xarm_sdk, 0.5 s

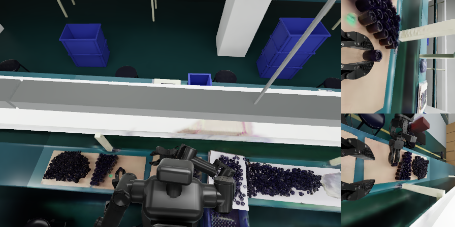R 266 167 254, -1 77 -64, 100 1 0, 49. L 211 427 43, 88 19 -43, 20 -98 -1, 27. Camera -102 19 1545, 51 2 -86, 6 -100 1
right.set_servo_cartesian([265.8, 166.6, 253.6, 180.0, -49.9, 90.6])
right.set_gripper_position(400)
left.set_servo_cartesian([210.6, 426.7, 43.4, -178.4, -64.7, 10.2])
left.set_gripper_position(221)

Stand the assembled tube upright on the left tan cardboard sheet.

right.set_servo_cartesian([266.0, 166.5, 253.7, 180.0, -49.9, 90.5])
right.set_gripper_position(402)
left.set_servo_cartesian([211.0, 428.2, 29.6, -179.5, -64.9, 11.7])
left.set_gripper_position(131)
